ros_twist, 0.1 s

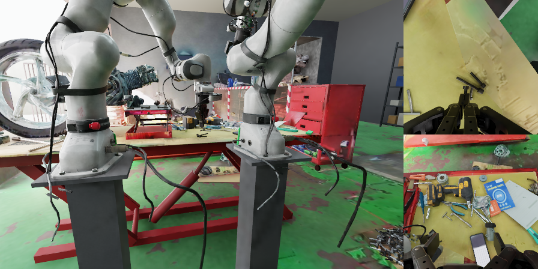R 349 -352 384, 46 1 -89, -1 -100 -2, 90. L 319 -149 56, 2 1 -100, -77 64 -1, 5. Camera -685 87 233, 95 -22 -22, -23 -97 0

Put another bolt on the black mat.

right_twist: {linear: {x: 0.000, y: 0.000, z: 0.000}, angular: {x: 0.00, y: 0.00, z: 0.00}}
right_gripper: {position: 0.090}
left_twist: {linear: {x: 0.001, y: 0.053, z: 0.019}, angular: {x: 0.00, y: 0.01, z: 0.48}}
left_gripper: {position: 0.000}
